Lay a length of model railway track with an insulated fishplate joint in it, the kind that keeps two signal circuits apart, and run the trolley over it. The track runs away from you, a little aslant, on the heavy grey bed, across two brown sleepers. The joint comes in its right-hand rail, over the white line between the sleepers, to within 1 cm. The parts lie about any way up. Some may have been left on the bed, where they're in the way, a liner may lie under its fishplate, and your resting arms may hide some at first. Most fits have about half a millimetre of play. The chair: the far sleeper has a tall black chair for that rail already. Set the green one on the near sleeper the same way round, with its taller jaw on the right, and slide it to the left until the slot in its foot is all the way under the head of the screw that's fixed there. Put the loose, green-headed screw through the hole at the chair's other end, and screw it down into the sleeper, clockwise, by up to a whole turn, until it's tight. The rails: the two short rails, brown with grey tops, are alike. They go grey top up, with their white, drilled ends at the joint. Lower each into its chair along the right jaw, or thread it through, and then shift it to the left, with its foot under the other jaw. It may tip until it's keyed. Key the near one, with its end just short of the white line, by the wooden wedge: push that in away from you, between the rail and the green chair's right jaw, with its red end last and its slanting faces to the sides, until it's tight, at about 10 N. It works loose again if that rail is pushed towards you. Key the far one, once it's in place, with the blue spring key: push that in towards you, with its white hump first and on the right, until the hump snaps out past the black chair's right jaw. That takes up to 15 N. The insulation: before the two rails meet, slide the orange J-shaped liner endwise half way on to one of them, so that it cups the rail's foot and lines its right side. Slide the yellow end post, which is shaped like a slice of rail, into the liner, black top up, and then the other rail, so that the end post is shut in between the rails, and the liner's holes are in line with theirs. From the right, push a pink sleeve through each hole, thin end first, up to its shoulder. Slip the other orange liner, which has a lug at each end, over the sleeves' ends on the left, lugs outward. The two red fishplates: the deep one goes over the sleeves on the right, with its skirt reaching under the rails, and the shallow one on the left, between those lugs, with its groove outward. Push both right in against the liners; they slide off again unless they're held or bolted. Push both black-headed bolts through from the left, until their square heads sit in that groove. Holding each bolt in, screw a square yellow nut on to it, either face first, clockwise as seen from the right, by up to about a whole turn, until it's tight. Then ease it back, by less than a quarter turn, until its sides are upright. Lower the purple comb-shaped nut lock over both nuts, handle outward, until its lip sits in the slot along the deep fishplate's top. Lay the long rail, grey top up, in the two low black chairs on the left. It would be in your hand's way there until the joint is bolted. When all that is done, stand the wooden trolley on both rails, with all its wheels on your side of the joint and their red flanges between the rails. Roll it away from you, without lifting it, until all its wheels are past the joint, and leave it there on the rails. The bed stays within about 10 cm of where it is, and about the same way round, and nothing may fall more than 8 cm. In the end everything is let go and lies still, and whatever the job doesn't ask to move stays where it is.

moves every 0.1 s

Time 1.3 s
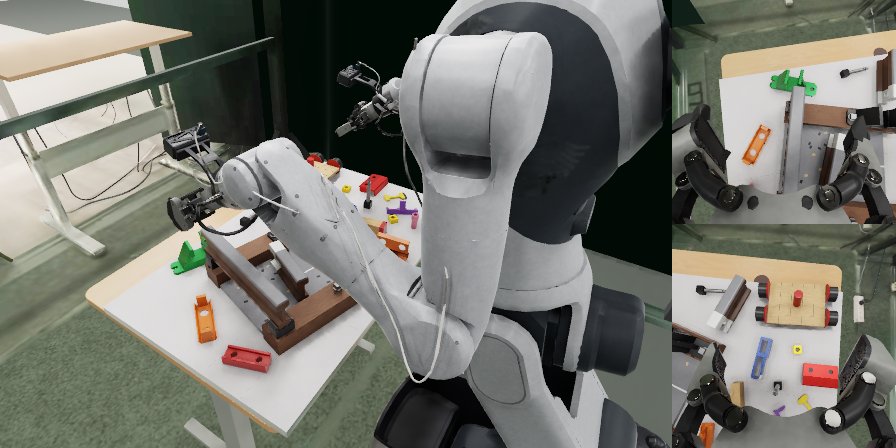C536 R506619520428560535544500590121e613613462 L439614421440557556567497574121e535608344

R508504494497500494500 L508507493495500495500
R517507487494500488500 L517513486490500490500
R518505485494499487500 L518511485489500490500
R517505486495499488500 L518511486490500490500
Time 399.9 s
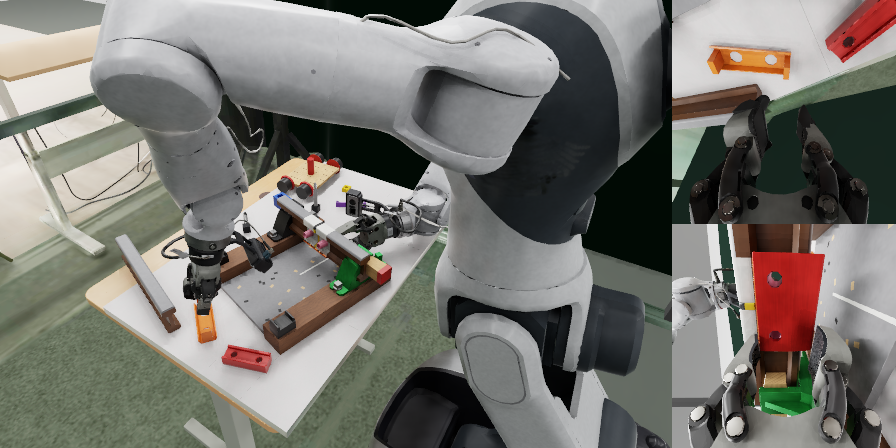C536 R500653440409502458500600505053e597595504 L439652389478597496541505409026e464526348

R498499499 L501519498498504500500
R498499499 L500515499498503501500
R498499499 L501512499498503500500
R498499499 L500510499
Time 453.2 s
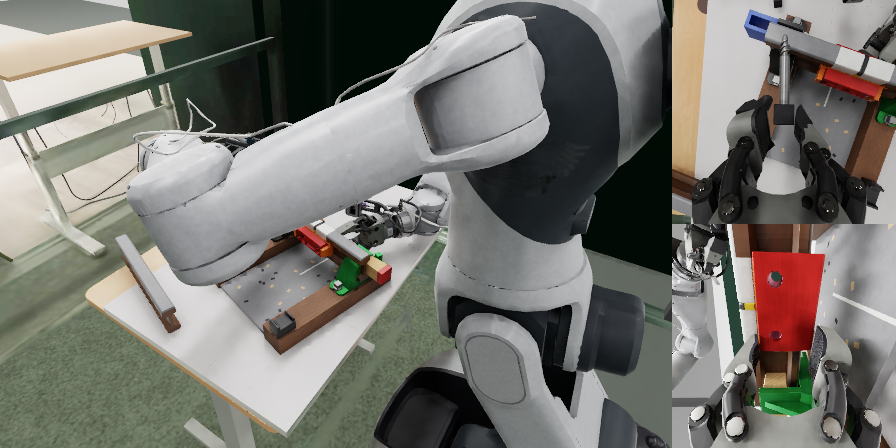C536 R500653440410502457500600505053e597595504 L461632441535572560587499451021e469560336

R498499499 L509513480501510499490e499494498
R498499499 L504518484500509500490
R498499499 L506522485501512500490
R498499499 L507525486500510499490
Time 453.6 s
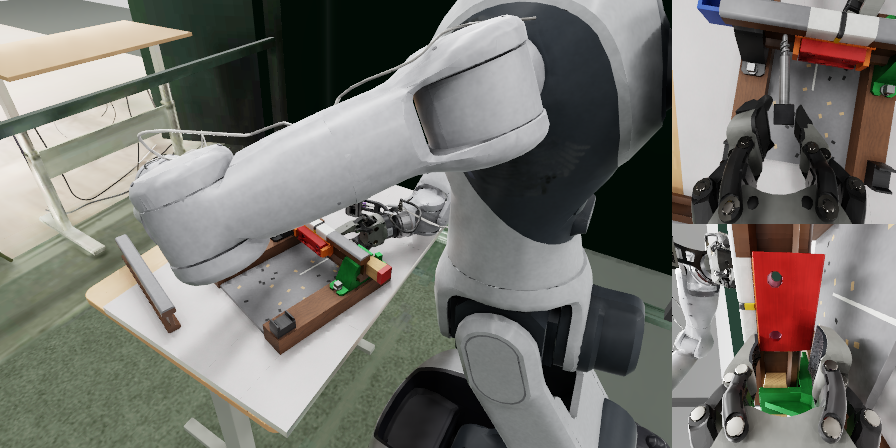C536 R500653440410502457500600505053e597595504 L463640433544571555578500437021e469560337

R498499499 L505513493500505499490e496495508
R498499499 L504510496501504500490e494490510
R498499499 L501511495501506501490
R498499499 L502513494500506500490
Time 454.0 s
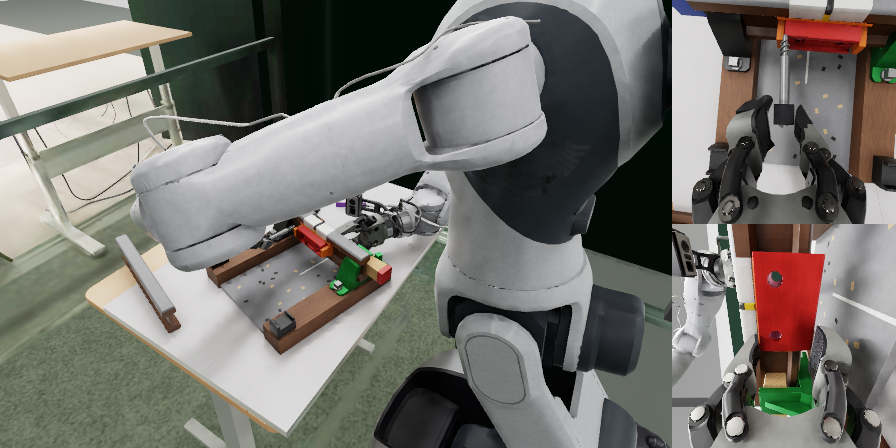C536 R500653440410502457500600505053e597595504 L465646430548571552573500432021e468559340

R498499499 L503510496500504499490
R498499499 L503509497500503499490e496493511
R498499499 L503507497500503500490e495490512
R498499499 L501505497500504501490
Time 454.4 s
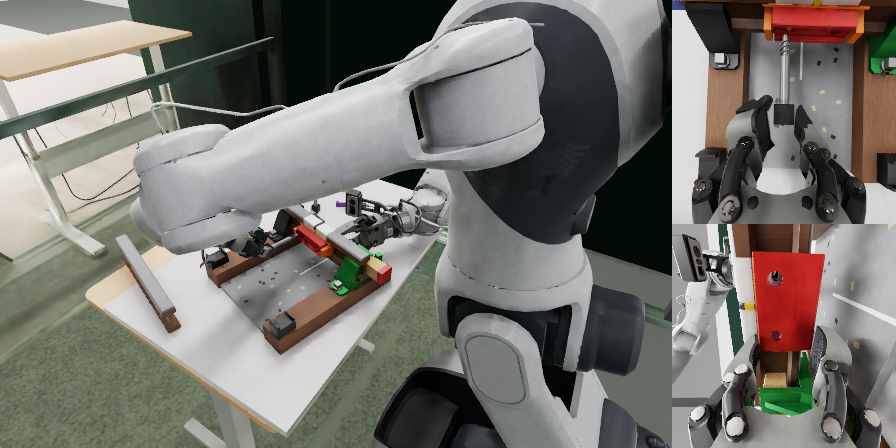C536 R500653440410502457500600505053e597595504 L466650428551570549570499428021e467558344

R498499499 L501505498500503500490
R498499499 L501505499500503500490
R498499499 L502504499e497493510
R498499499 L502502500e497492508
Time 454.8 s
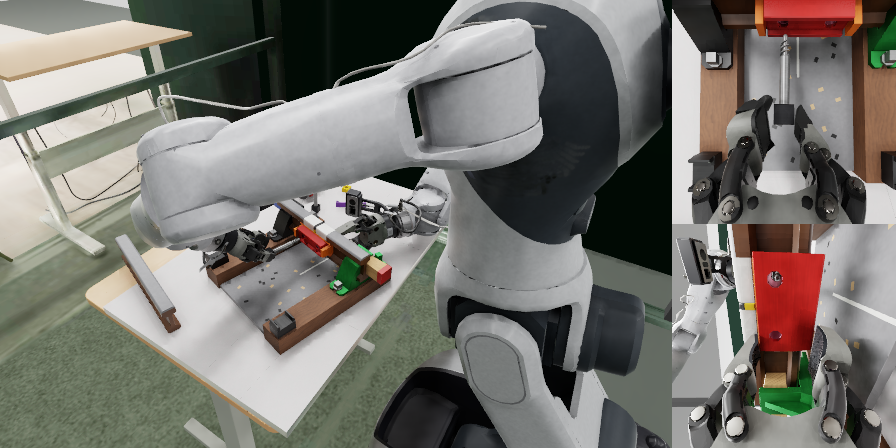C536 R500653440410502457500600505053e597595504 L466652428553570547567499426021e466557347

R498499499
R498499499 L500498502
R498499499 L500498502
R498499499 L500498502
R498499499 L500498502
R498499499 L501498502
R498499499 L501498502
R498499499
R498499499
R498499499
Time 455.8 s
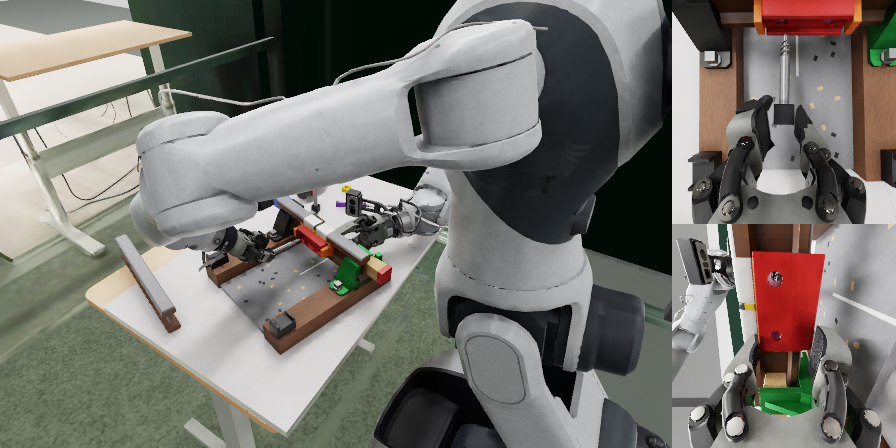C536 R500653440410502457500600505053e597595504 L466652428553571547567499426021e466556348

R498499499
R498499499
R498499499
R498499499 L502500502501499500490
R498499499 L504501504501498499490
R498499499 L505501504501497498490
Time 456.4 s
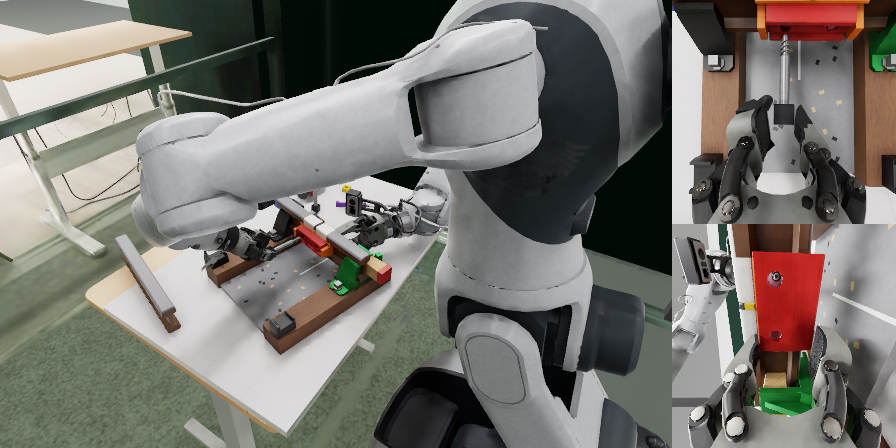C536 R500653440410502457500600505053e597595504 L467651429552570549569500427021e466556348

R498499499 L504501503
R498499499 L504500502e497491507
R498499499 L502500501e497491507
R498499499 L501501498
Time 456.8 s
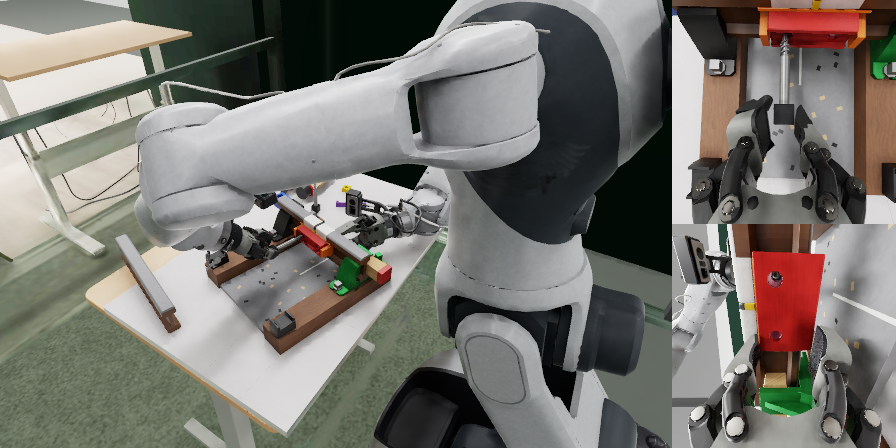C536 R500653440410502457500600505053e597595504 L468651430552569550570500428021e465555349

R498499499
R498499499
R498499499
R498499499
R498499499
R498499499
R498499499
R498499499
R498499499
R498499499
R498499499
R498499499
R498499499
R498499499 L502500501
R498499499 L503500502
R498499499 L504500503e498492507
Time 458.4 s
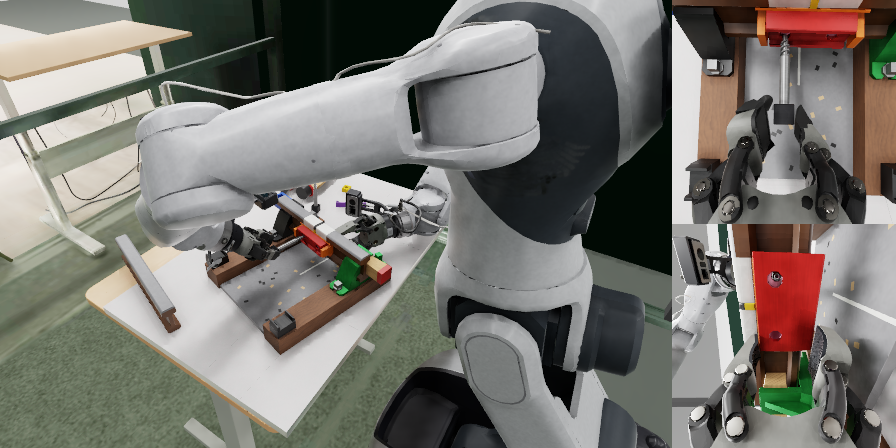C536 R500653440410502457500600505053e597595504 L469652430552569550570499428021e465554349

R498499499 L504500503e497491508
R498499499 L503499502
R498499499 L502499503
R498499499 L501499503
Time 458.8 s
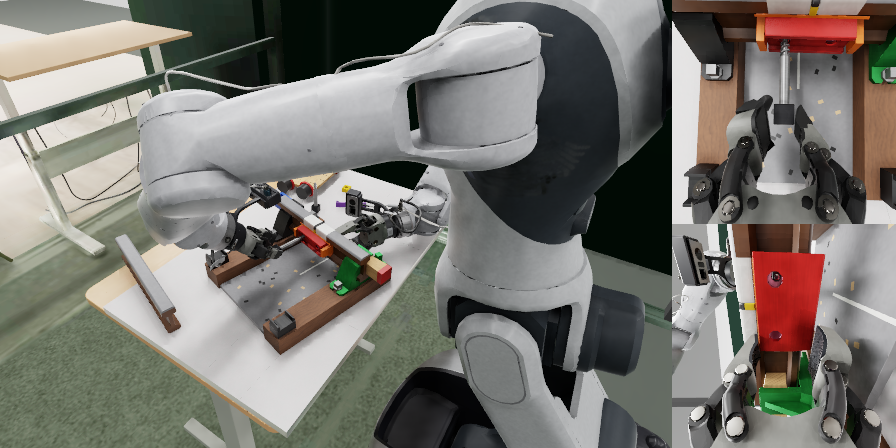C536 R500653440410502457500600505053e597595504 L470652431552569550569499428021e464553351

R498499499
R498499499
R498499499
R498499499
R498499499
R498499499
R498499499
R498499499
R498499499
R498499499
R498499499
R498499499
R498499499 L502500502
R498499499 L504499504500500501490
R498499499 L505499505
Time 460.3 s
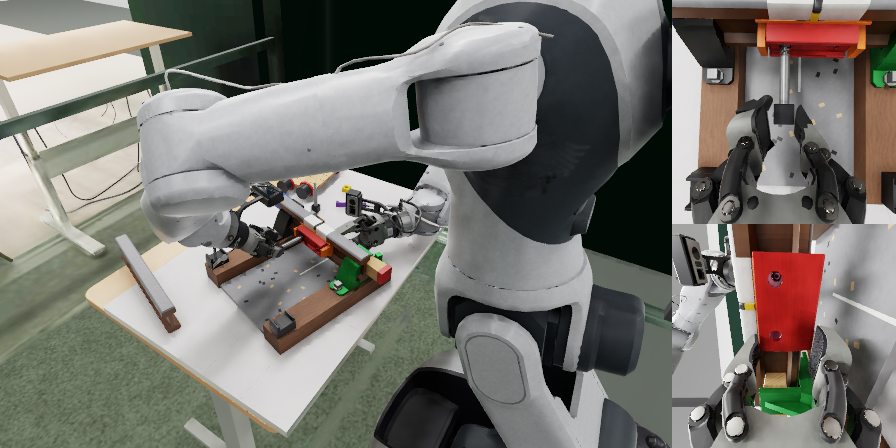C536 R500653440410502457500600505053e597595504 L471652432552570550569500428021e464552352

R498499499 L505499505
R498499499 L505500504e499494506
R498499499 L503499503e499494506
R498499499
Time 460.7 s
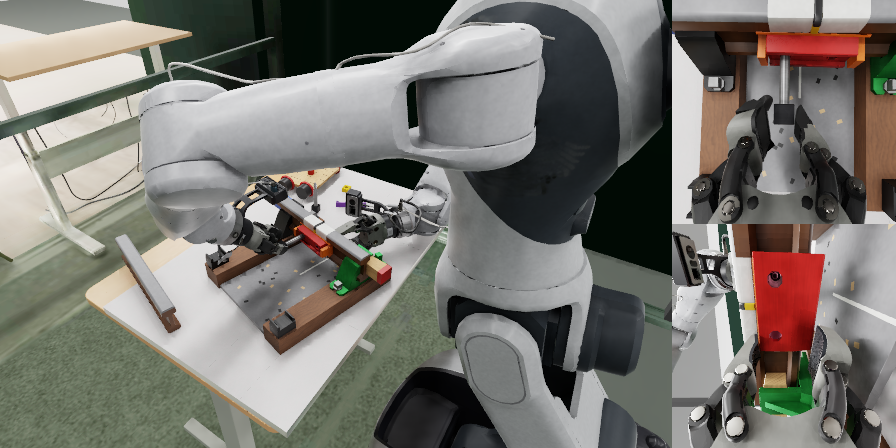C536 R500653440410502457500600505053e597595504 L472651434552570550569500428021e464551353

R498499499
R498499499
R498499499
R498499499
R498499499
R498499499
R498499499
R498499499
R498499499
R498499499
R498499499
R498499499 L503500502
R498499499 L505500504
R498499499 L505500505
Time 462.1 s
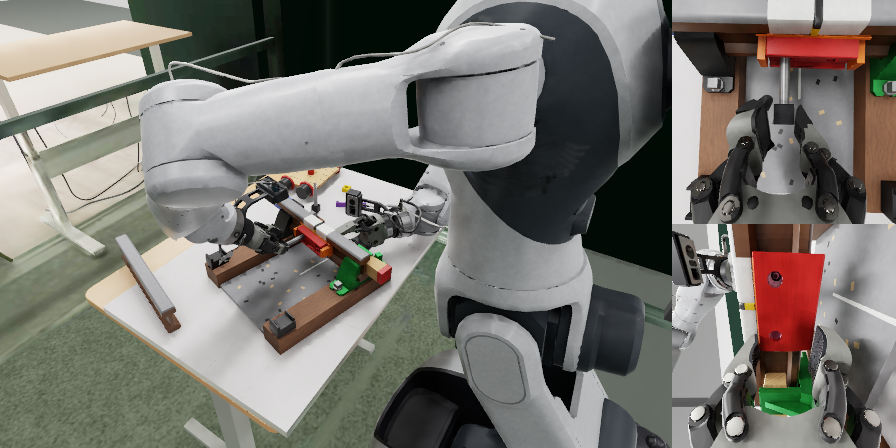C536 R500653440410502457500600505053e597595504 L473651434552570550570500428021e464551353

R498499499 L505500505
R498499499 L506500505
R498499499 L504499504e499496505
R498499499 L502499502e499496505
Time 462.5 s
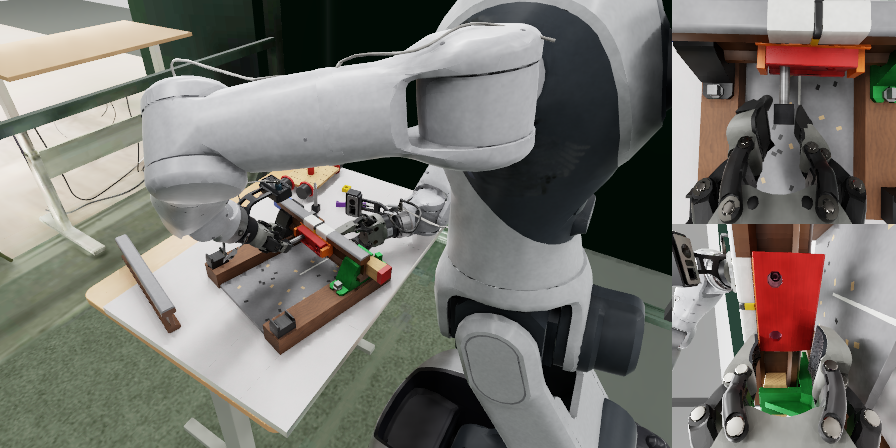C536 R500653440410502457500600505053e597595504 L475651435552570550569500428021e464550355

R498499499 L501500501
R498499499
R498499499
R498499499
R498499499
R498499499
R498499499
R498499499
R498499499
R498499499
R498499499
R498499499 L504500504
R498499499 L507500506
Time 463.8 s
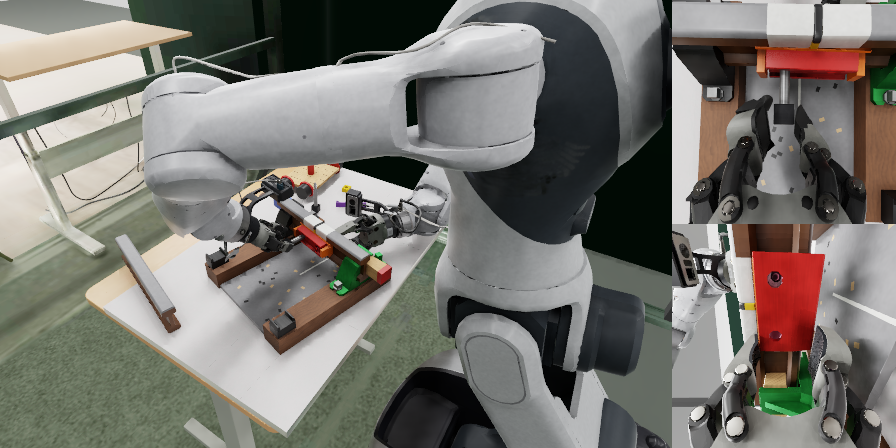C536 R500653440410502457500600505053e597595504 L476652436552570550569500428021e464550355

R498499499 L506499506
R498499499 L504499504
R498499499 L505500505
R498499499 L506500506
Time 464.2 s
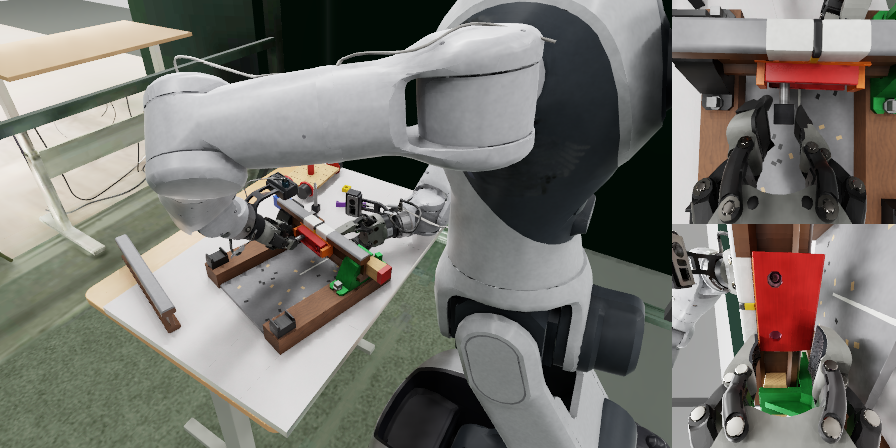C536 R500653440410502457500600505053e597595504 L478652438552570550569500428021e464550356

R498499499 L504499504
R498499499 L503499504e499495506
R498499499 L504500504e499495507
R498499499 L502499503
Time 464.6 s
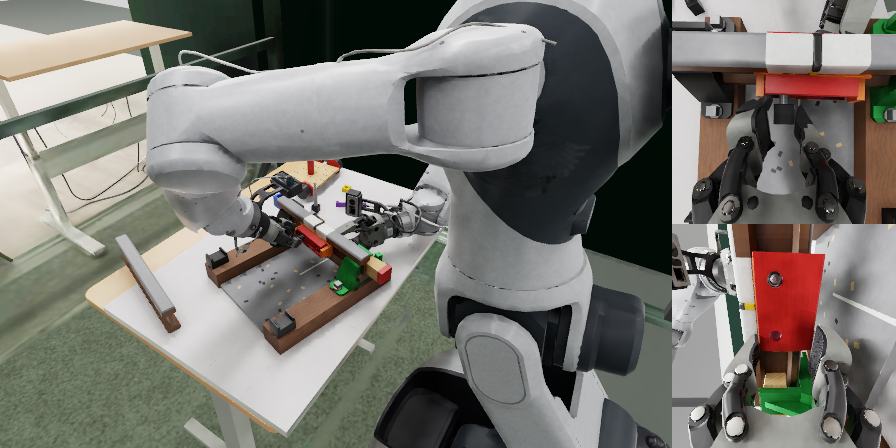C536 R500653440410502457500600505053e597595504 L480652440552569550569500428021e464549358

R498499499
R498499499
R498499499
R498499499
R498499499
R498499499
R498499499
R498499499
R498499499
R498499499
R498499499
R498499499
R499499499
R499499499 L500500500500500500514
R498499499 L500500500500500500510
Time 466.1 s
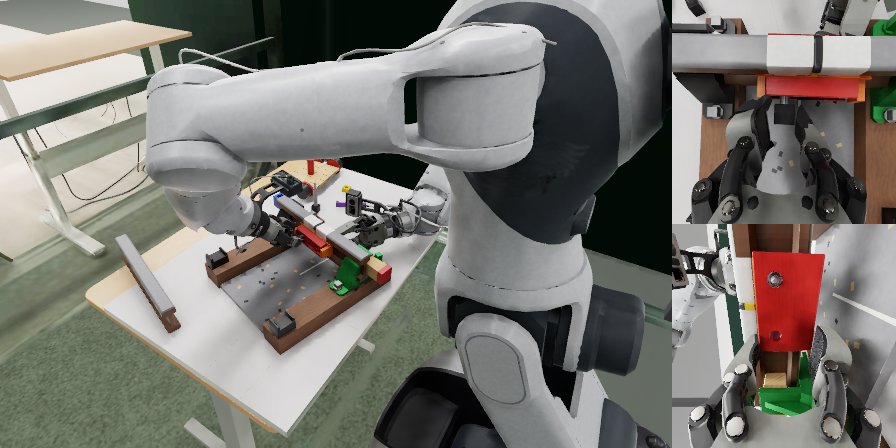C536 R500653440410502457500600505053e597595504 L480651440552569550569500428026e464549359

R498499499 L500501500499500500507
R498499499 L501502498
R498499499 L501502498
R498499499 L501501498
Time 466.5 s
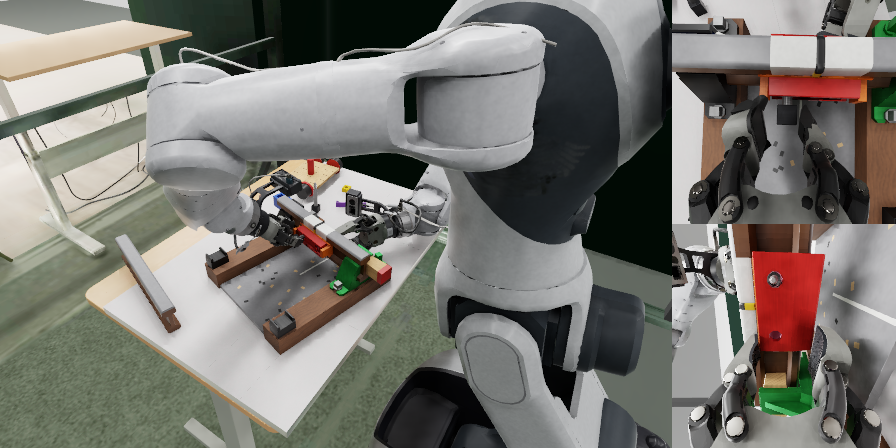C536 R500653440410502457500600505053e597595504 L480651440552570550569500428029e464549358

R499499499 L501502498
R499499499 L502502498
R498499499 L502502498
R498499499 L502502498
R498499499 L502502498
R499499499 L502502498
R499499499 L501501499
R498499499
R498499499
R498499499
R498499499
R499499499
R498499499
R498499499
R499499499
R499499499 L497496496
R498499499 L494492493
R498499499 L488486489501500500506
R499499499 L485482487501500500506
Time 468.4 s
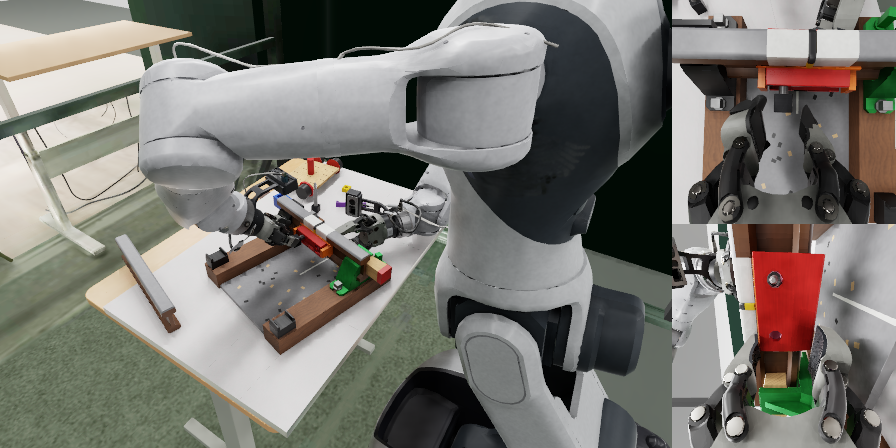C536 R500653440410502457500600505053e597595504 L477648437552570549569499428033e464547356

R499499499 L487490490505500495500
R498499499 L493499496510501490500
R498499499 L496506496506501493500
R499499499 L498506498504501495500e502510511
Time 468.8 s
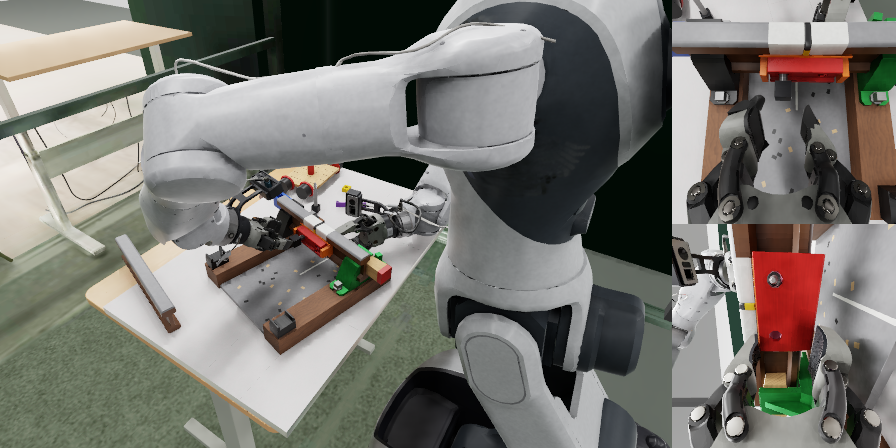C536 R500653440410502457500600505053e597595504 L474646435560558555568499427035e464551356

R499499499 L498504500507501493500e503514514
R498499499 L497508496507501493500
R498499499 L498507496503501496500
R499499499 L499504498
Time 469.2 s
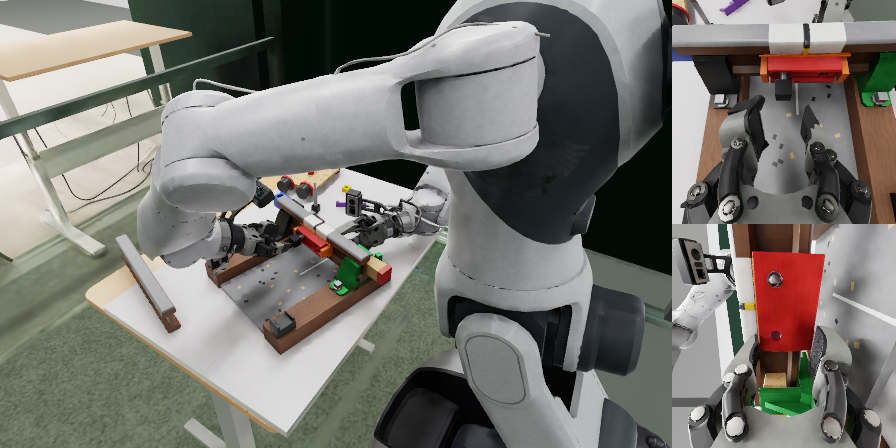C536 R500653440410502457500600505053e597595504 L473648434565550558567499426035e466556360

R499499499
R498499499
R498499499
R499499499
R499499499
R498499499
R498499499
R499499499
R499499499
R498499499
R498499499
R499499499 L504503504
R499499499 L508506507
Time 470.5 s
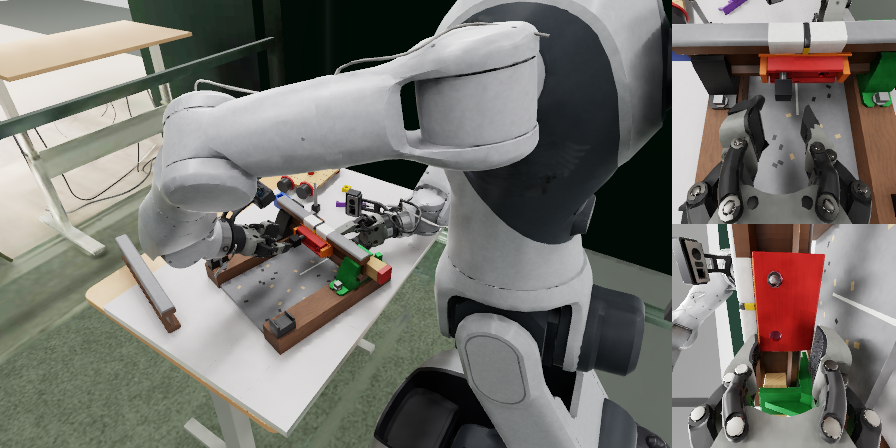C536 R500653440410502457500600505053e597595504 L474649435565550557567499425035e466557361

R498499499 L509506508501501500500
R498499499 L507504507
R499499499 L503502505
R499499499 L503502505
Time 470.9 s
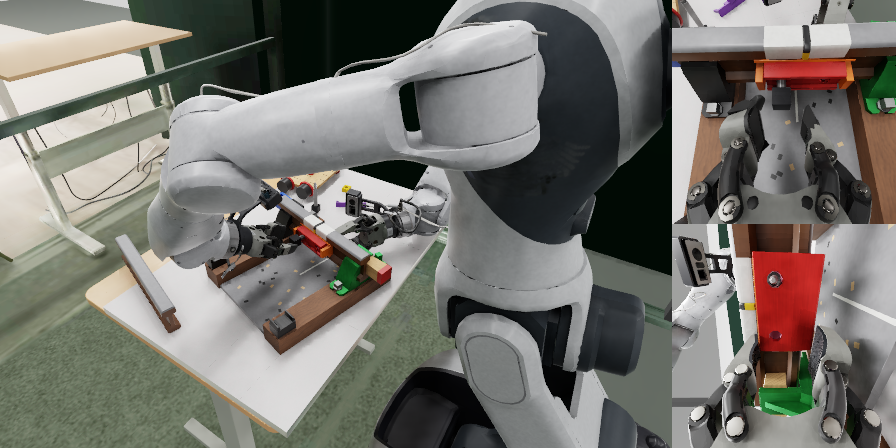C536 R500653440410502457500600505053e597595504 L477651437566550557566499425035e466558362

R498499499 L503502506
R498499499 L505502506
R499499499 L504503506
R499499499 L504502505
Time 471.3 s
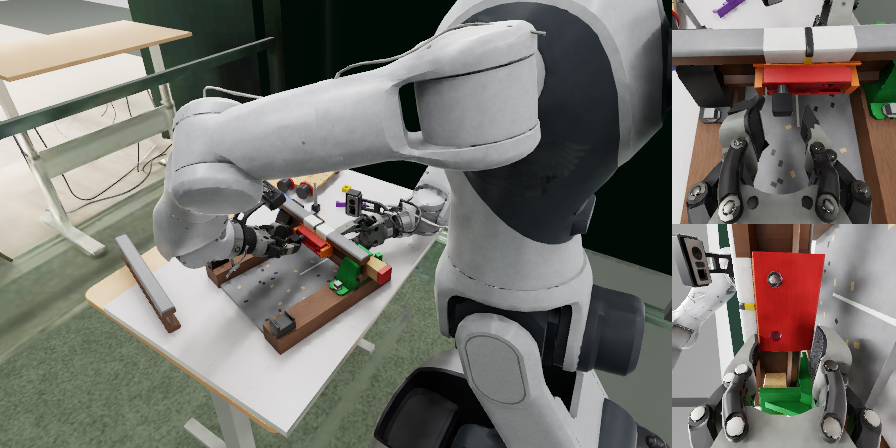C536 R500653440410502457500600505053e597595504 L479652438566550557566499425035e467559363

R498499499 L501500503
R498499499 L500499502
R499499499 L500499502501500500466
R499499499 L500499502501500500466
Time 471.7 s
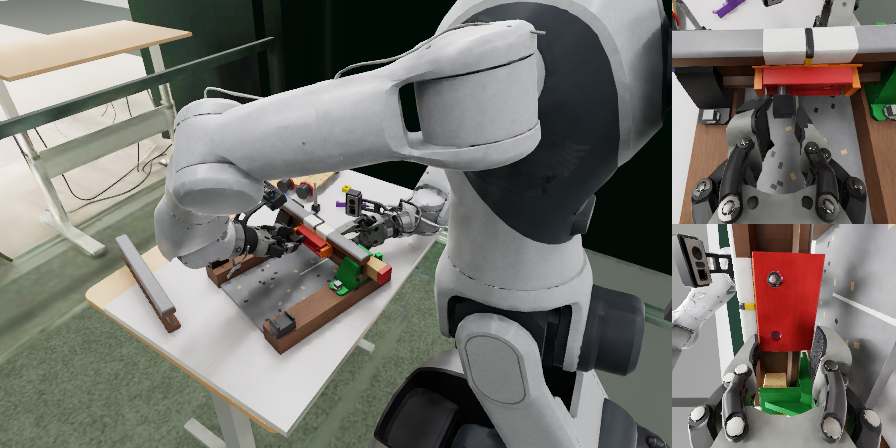C536 R500653440410502457500600505053e597595504 L479652439566549557566499425021e467560363

R498499499 L499499502501500501479
R498499499 L499499502501500501481
R499499499 L500499501500500500481
R499499499 L500499501500499500481
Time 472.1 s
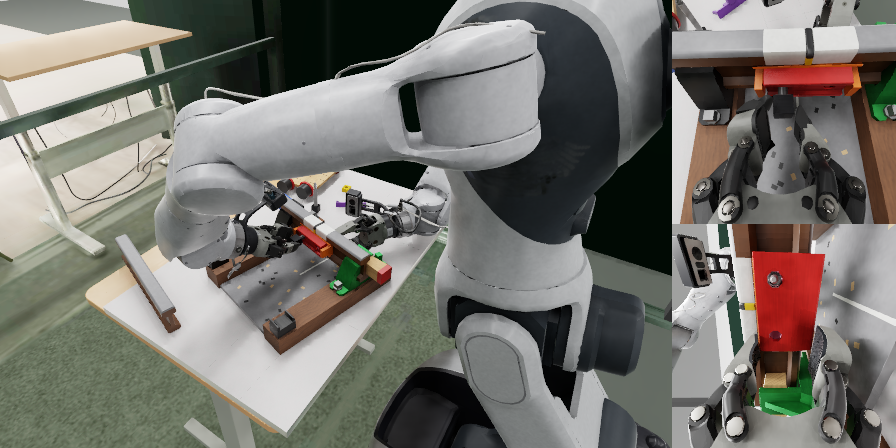C536 R500653440410502457500600505053e597595504 L479652439566549557566500425020e467560363

R498499499
R498499499 Le499497504
R499499499 L499499501e500497504
R499499499 L499499501
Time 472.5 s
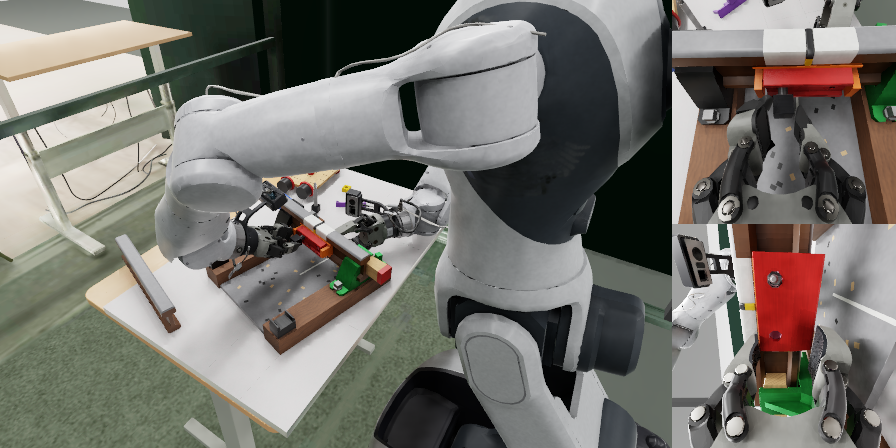C536 R500653440409502458500600505053e597595504 L479652439565549558566500425020e467559364

R498499499 L499499501
R498499499 L499499501
R499499499 L499499501
R499499499 L499499501
R499499499 L499499501
R499499499
R498499499
R498499499
R499499499
R499499499
R499499499
R499499499 L501499502
R498499499 L503499503499500500490
R499499499 L503500503
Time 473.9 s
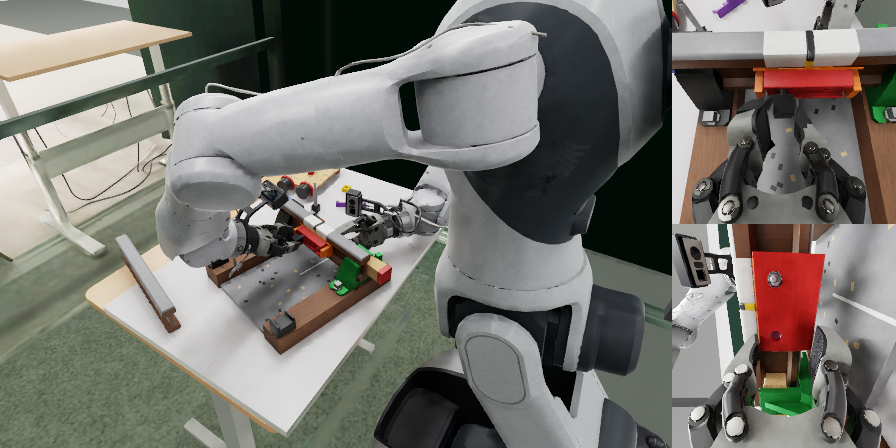C536 R500653440409502458500600505053e597595504 L479652439565550557566499425020e467558364

R499499499 L501500501
R499499499
R499499499
R499499499
R499499499
R499499499
R499499499
R499499499
R499499499
R499499499
R499499499
R499499499
R499499499 L502500502
R499499499 L504500504
R499499499 L506500505
